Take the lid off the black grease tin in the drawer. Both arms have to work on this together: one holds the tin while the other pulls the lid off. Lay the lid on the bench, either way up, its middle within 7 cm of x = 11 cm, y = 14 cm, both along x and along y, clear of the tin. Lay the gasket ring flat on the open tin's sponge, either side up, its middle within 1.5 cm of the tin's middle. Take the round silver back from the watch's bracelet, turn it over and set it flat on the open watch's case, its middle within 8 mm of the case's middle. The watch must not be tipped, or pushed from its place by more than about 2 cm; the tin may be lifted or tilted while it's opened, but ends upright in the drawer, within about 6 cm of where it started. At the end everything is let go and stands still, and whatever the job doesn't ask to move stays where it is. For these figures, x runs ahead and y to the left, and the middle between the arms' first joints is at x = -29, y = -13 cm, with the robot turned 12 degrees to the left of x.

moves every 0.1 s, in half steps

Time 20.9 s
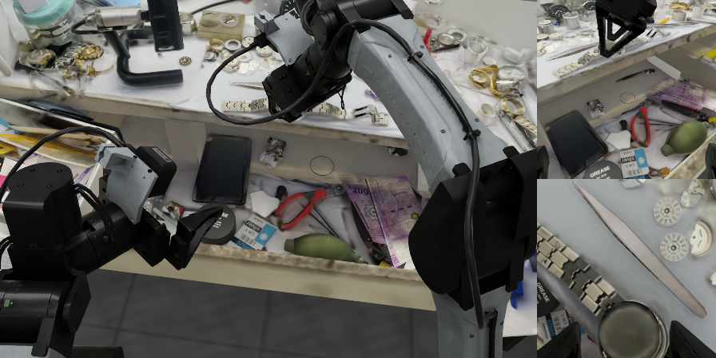C556 R509651380470589534576501565055 L477642336565529570573501431097

R512506498
R510506498
R508506497
R506506497
R506506497
R506504499
R506504499
R504504499
R504504499
R504504499
R504504499
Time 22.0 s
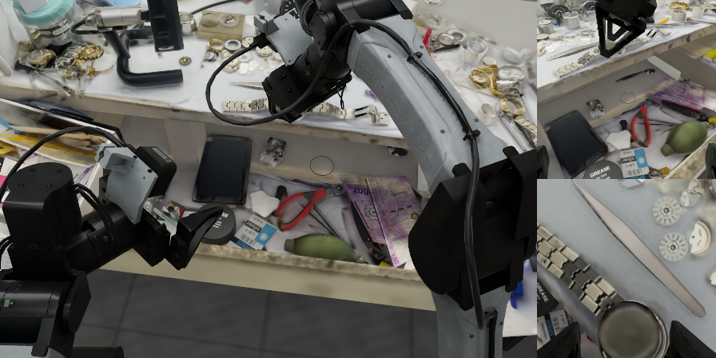C556 R509651380471590534576500565055 L477642336565529570573501431097

R504504499
hold
R493498505
R493496505
R493484505
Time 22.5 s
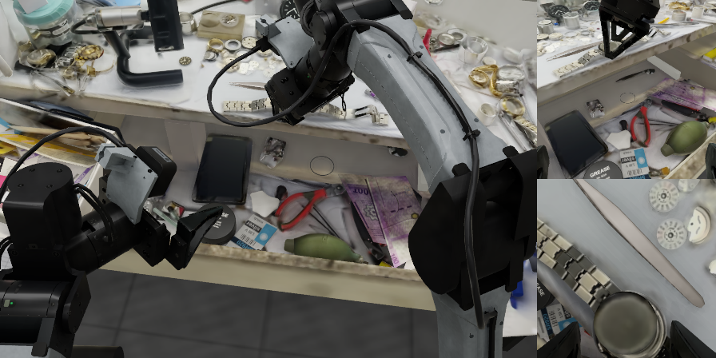C556 R510652379473591533577500564055 L477642336565529570573501431097

R494470503
R492460489
R490450475505498505500
R486446452507498505500
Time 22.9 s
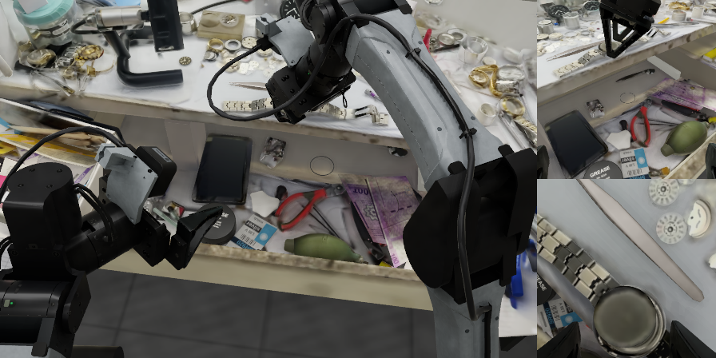C556 R511651378474592530577501564055 L477642336565529570573501431097

R483436436509498507500
R479452412512492512500
R470470406515484518500
R459508416521472529513
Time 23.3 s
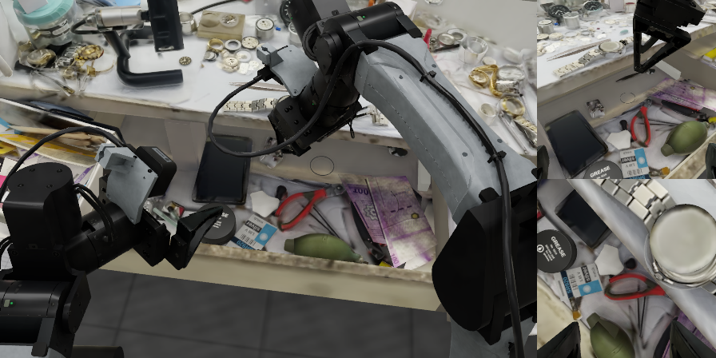C556 R512653363474593525575503566058 L477642336565529570573501431097

R443532437529460540513
R422558458530446546520
R401566478535434549514
R376560500536424547512
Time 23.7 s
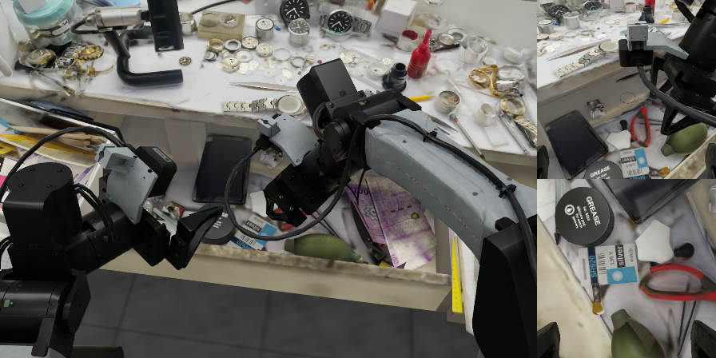C556 R507672351459589517559512579082 L477642336565529570573501432097

R364556511537418540505
R360546523535422529500
R370546524532428519500
R396520523529446515500
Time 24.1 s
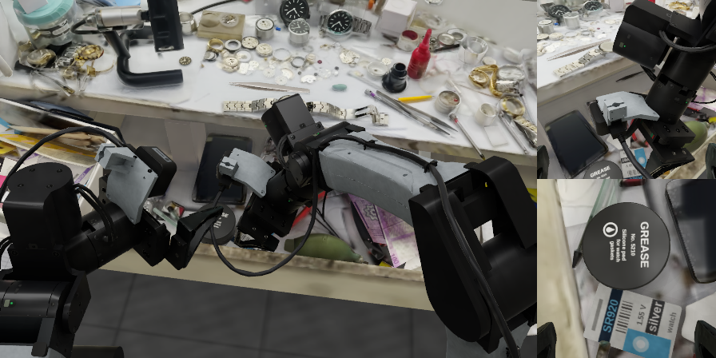C556 R492688352448585507529510595085 L477642336565529570573501432097

R417492526529460515500
R441476514523472514500
R455470510517482515500
R463466510513486514500
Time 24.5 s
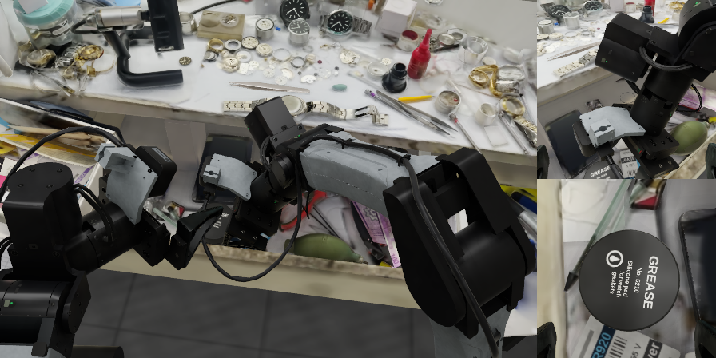C556 R487690353447585506519505598085 L477642336565529570573501432097

R467466510511490514500
R467466508511490514500
R468468505509492515500
R472472505508492513500
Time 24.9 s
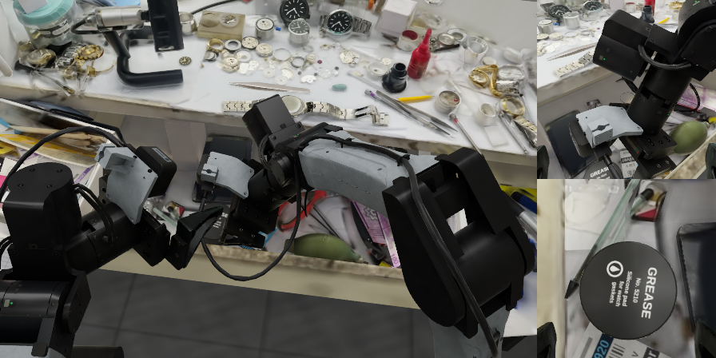C556 R485689354444583506516503599085 L477642336565529570573501432097

R479476506508494509500
R488482504505496505500
R494488503
R500494500
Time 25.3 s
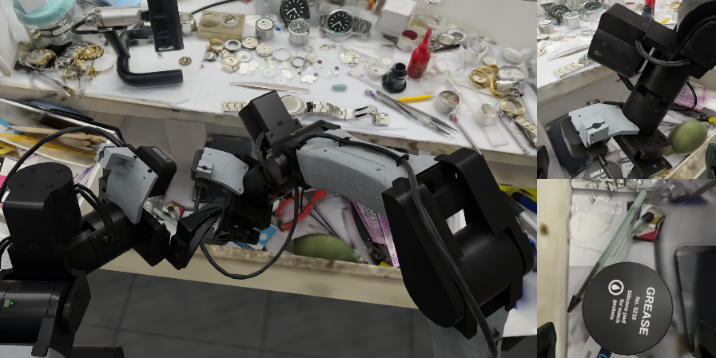C556 R483687354442581507514502599085 L477642336565529570573501432097

R502496500
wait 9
R496510501
R490520502
R490522502
R488528504
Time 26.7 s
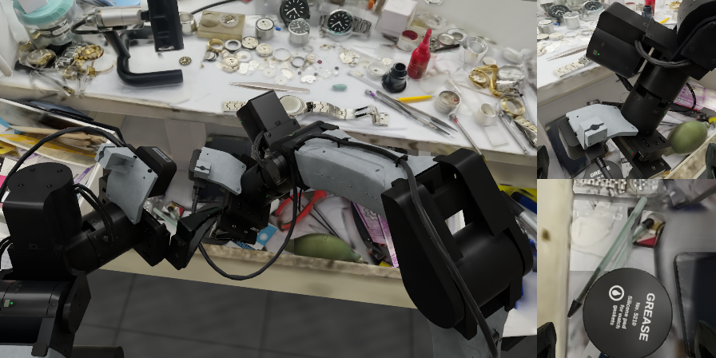C556 R482686354441580507513500599085 L477642336565529570573501432097

R490536504
R490542504
R490550504495504497500
R492554501493504497500
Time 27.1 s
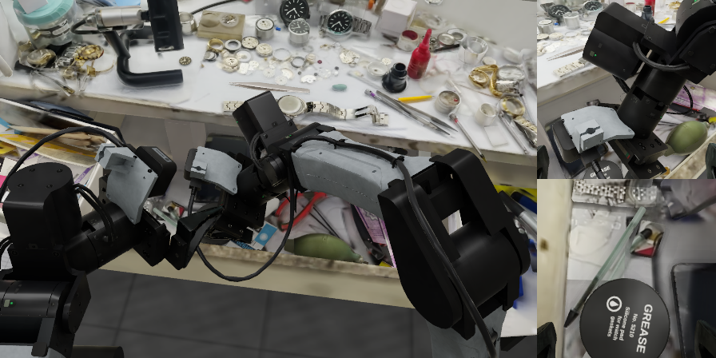C556 R479686355439579509512498599085 L477642336565529570573501432097

R494556501493504495500
R496556501493504495500
R498554498493504495500
R502550498493504495500
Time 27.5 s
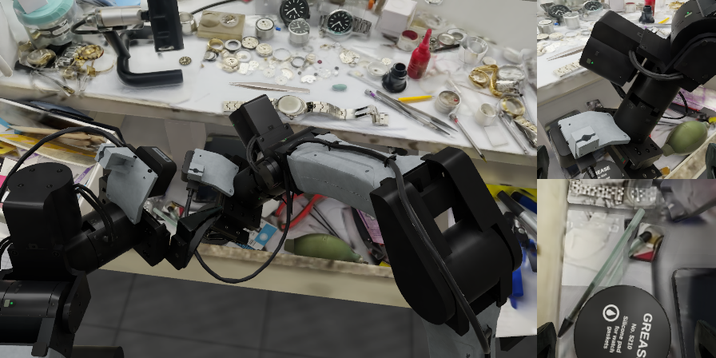C556 R478688356439579509512498599085 L477642336565529570573501432097

R504546497493504493500
R505546495493504493475
R505548495491504493475
R505548495491504493486
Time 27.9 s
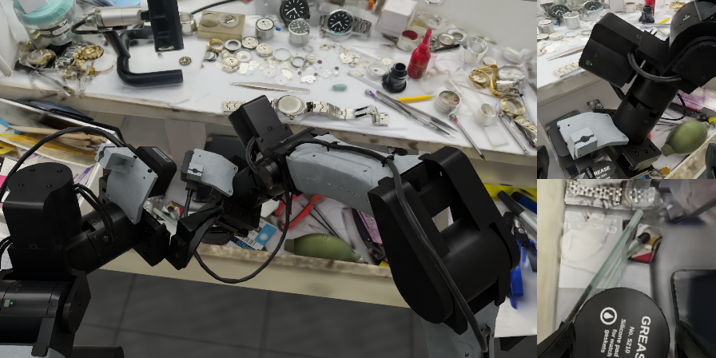C556 R478689356439579509513498599061 L477642336565529570573501432097

R507542495493504493500
R505526495495502495500
R503514495
R505514495
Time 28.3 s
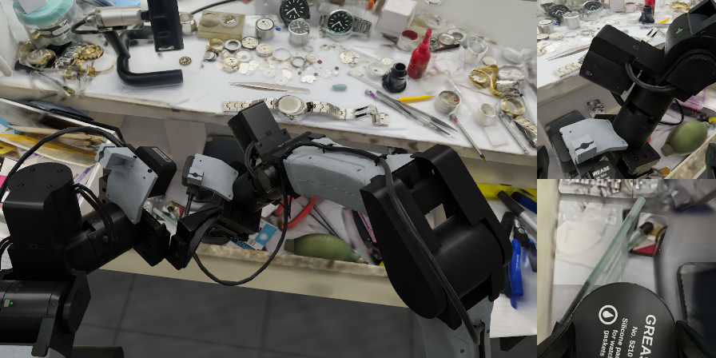C556 R478692356440580508514500599061 L477642336565529570573501432097

R505514495
R505512495
R505512495
R505512495
R503512495
R503512495
R503512495
R503512495
R503512495
R503512495
R503510495
R503512495
R503512495497500496522
R503512495497500496522
R505512493495500497513
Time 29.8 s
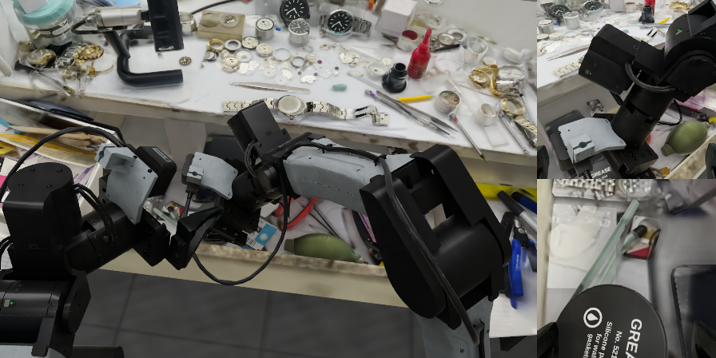C556 R478692357440579510515499599082 L477642336565529570573501432097

R506512489495500497500
R506510489
R507510491
R505514491
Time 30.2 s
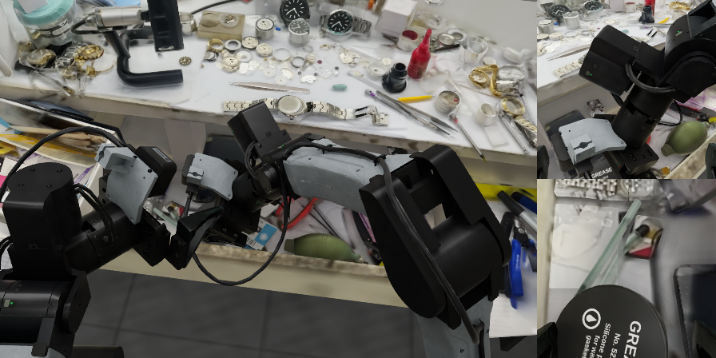C556 R478692357439579509515500599083 L477642336565529570573501432097

R505516491
R505516493
R505516495
R508514499
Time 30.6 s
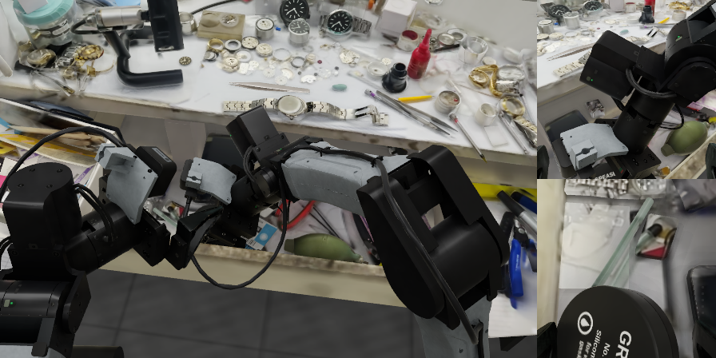C556 R477693355439579507513502599083 L477642336565529570573501432097

R509508507
R509508507
R509508507
R509508507
R509508507
R509508507
R509508507
R509508507
R509508507
R509508507
R509508507
R511508506
R510504509
R510500512
R511498516
R512496520
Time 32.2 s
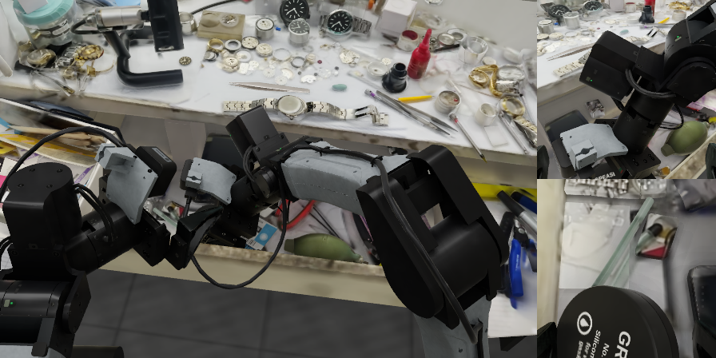C556 R477693355439579507513502599083 L477642336565529570573501432097

R512490520
R510484521
R509476519506500497500
R509466517506500497500
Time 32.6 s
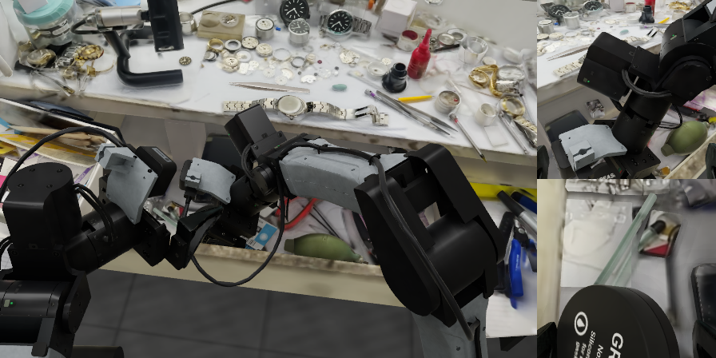C556 R477694354441580505513504599083 L477642336565529570573501432097

R512462512508502499500
R509456507508502501500
R501452506507500507500
R497448507508500509500
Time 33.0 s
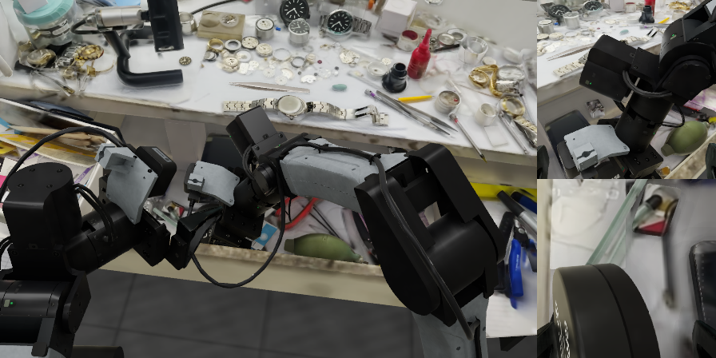C556 R480696355446584506515503599083 L477642336565529570573501432097

R495444509506498511500
R491442508506498513500
R489442508506498513500
R489440508507498515500
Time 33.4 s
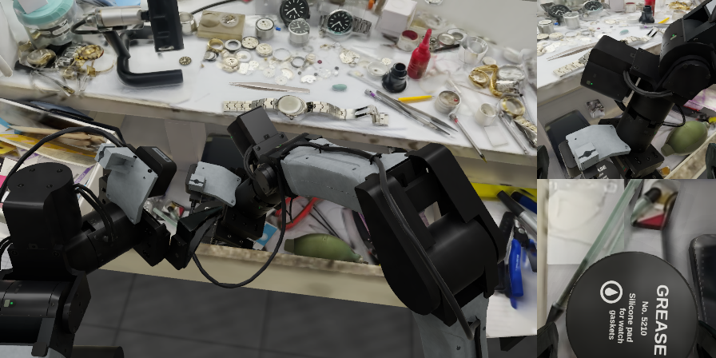C556 R481696354446584506515503599083 L477642336565529570573501432097

R489442508507498515500
R487446508506498513500
R485458509506498511500
R488478510505498507500
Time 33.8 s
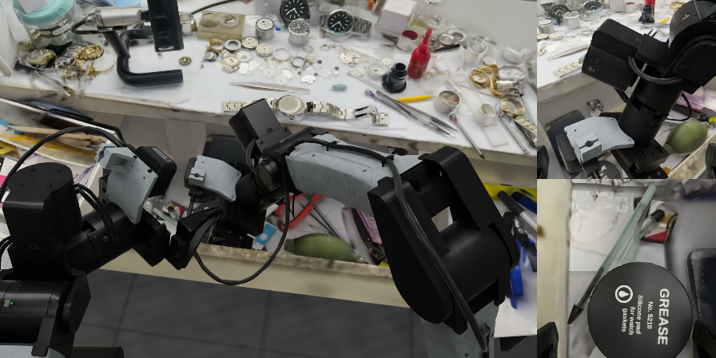C556 R480690353443582505514503599083 L477642336565529570573501432097

R490488514505500505500
R494492513507500503500
R494494513507502503500
R496496513
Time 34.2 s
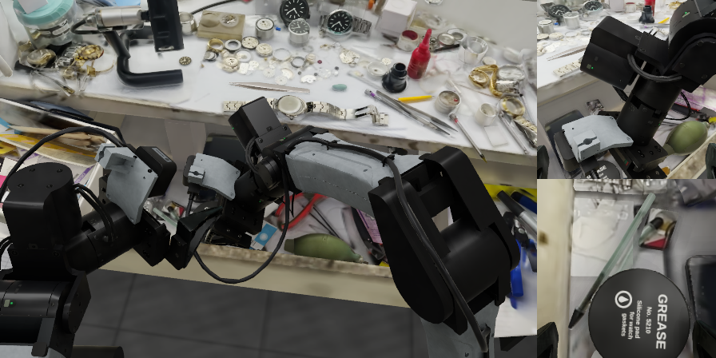C556 R479689354442581506513503599083 L477642336565529570573501432097

R498496511
R499498508
R501500504
hold
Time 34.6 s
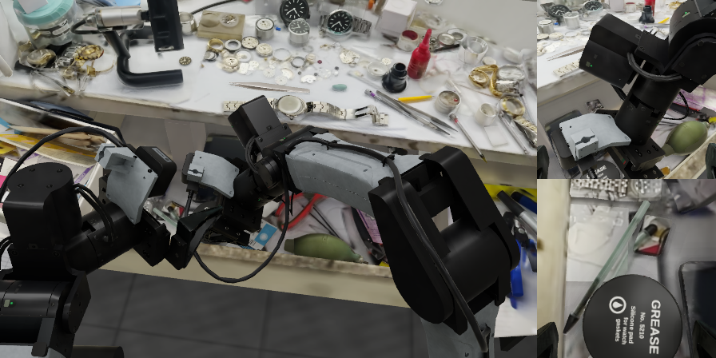C556 R479689355441580507513501599083 L477642336565529570573501432097

hold
R504502501
R504502499
R504502499
R504502499
hold
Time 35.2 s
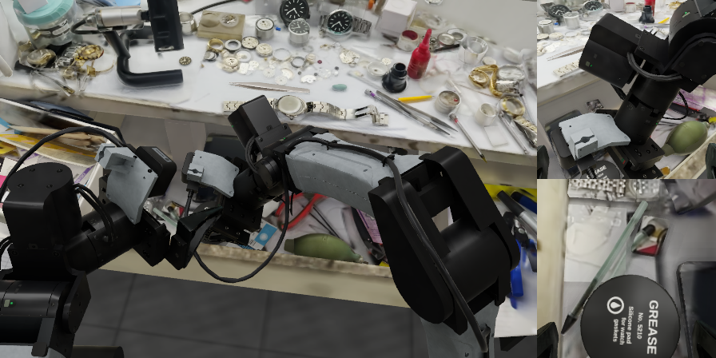C556 R479689355441580508514500599083 L477642336565529570573501432097

hold
hold
R500506500498504498507
R498510502498508498507
R497516505498510498500
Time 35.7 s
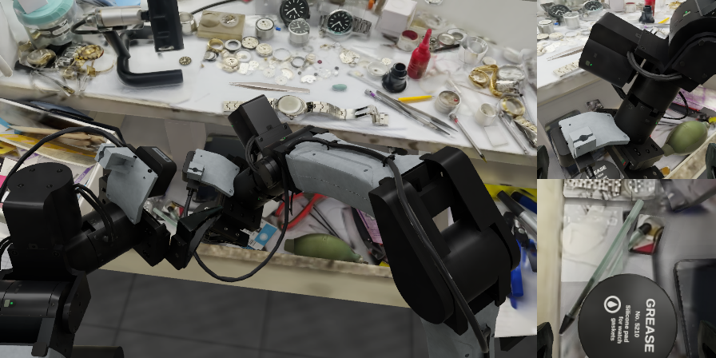C556 R479689356441581509516501599089 L477642336565529570573501432097

R493520505500512498500
R494526501500508498500
R498532498498506498500
R497532496
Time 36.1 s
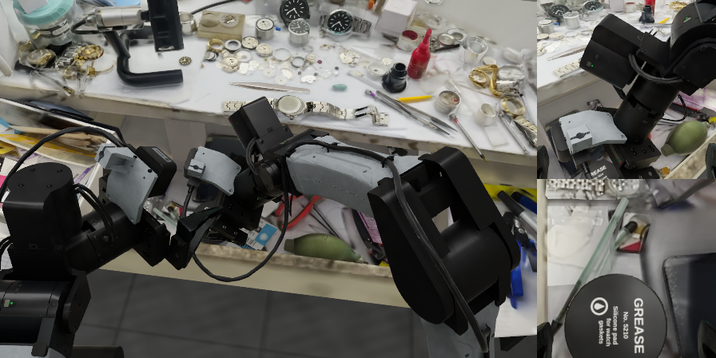C556 R479690357442580513521500598089 L477642336565529570573501432097

R495536495
R497540492
R497542492
R498540490495498497500
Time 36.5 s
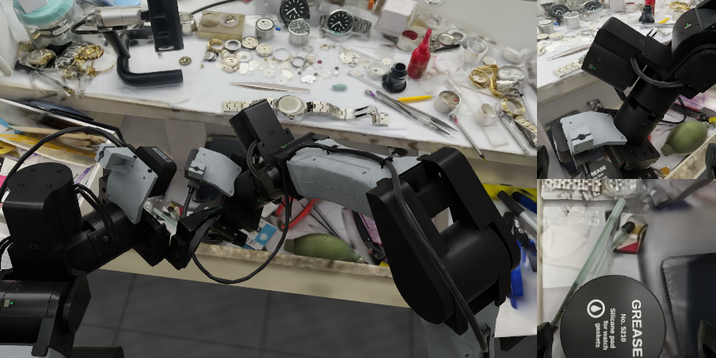C556 R479690358441580514522499598089 L477642336565529570573501432097

R496536490495498497500
R498538488493498495500
R498538488493498495500
R498538488493498495500
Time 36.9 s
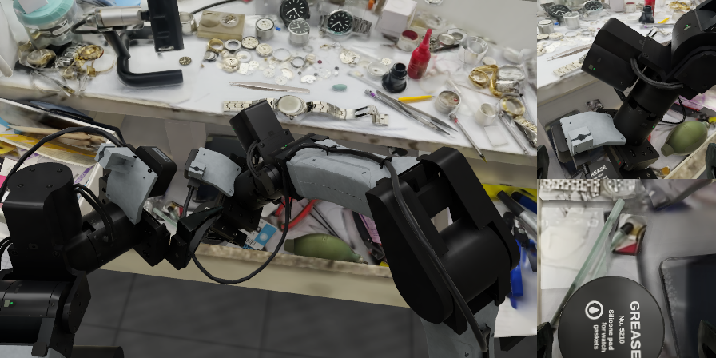C556 R479691358441580514522499598089 L477642336565529570573501432097

R498536488493498495500
R498528490495498497500
R499514494
hold
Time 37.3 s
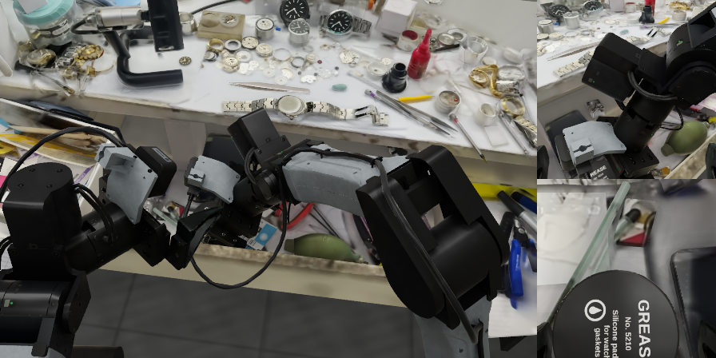C556 R479695357442581513522500598089 L477642336565529570573501432097

hold
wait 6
R497500494498500500491
R496498490498500498491
R497496494500500500474
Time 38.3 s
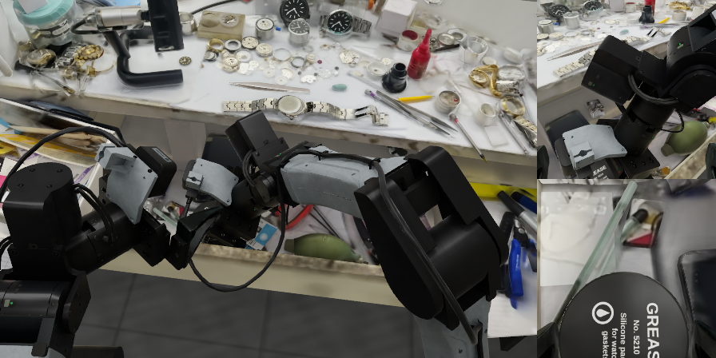C556 R478695356442581512521500598076 L477642336565529570573501432097

R500496500500502500479
R502496502500502500489
R502494502500502500491
R502496502500502500491
R502496502500502500491
R502494502
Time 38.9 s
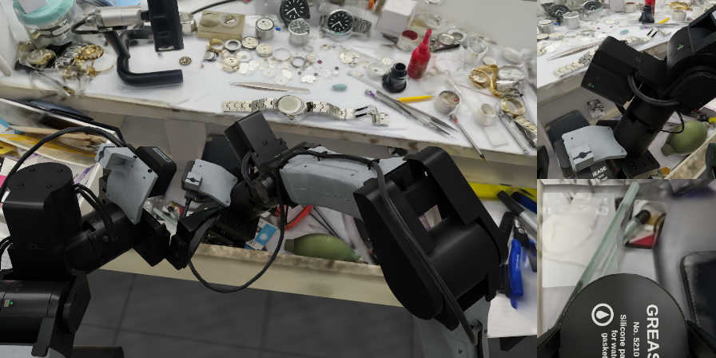C556 R478695356442581512521500598070 L477642336565529570573501432097

R502496502
R502496502
R502496502
R502496502
R502496502
R502496502
R502496502
R502496502
R502496502
R502496502
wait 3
R502476500498500502490
R504456499499500506490
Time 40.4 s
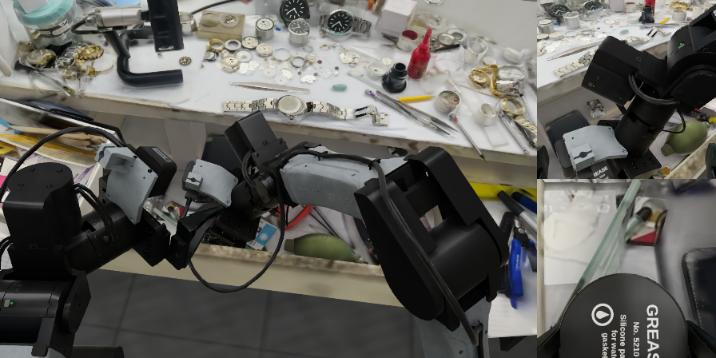C556 R479695355443582511521502598070 L477642336565529570573501432097

R511412502496502523490
R515372508494504539490
R526344508482512552490
R530338499471514558490
